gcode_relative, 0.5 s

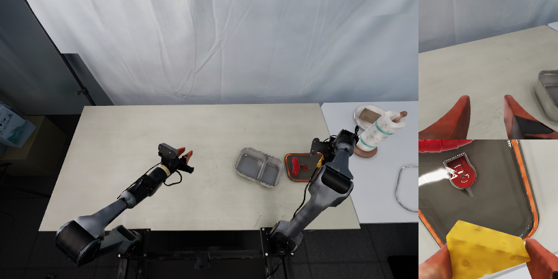R 337 -557 92, 8 -9 -99, 93 -35 10, 64. L 321 73 220, 76 -54 -36, -54 -83 11, 31. Camera -89 -26 1020, 50 0 -86, -1 -100 -1

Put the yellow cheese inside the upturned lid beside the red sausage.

T1 G91 G1 X-2.5 Y-1.5 Z-39.6 A0.0 B0.0 C0.0 S49.6
T2 G91 G1 X0.1 Y0.7 Z0.3 A-0.2 B-0.2 C-0.1 S31.8
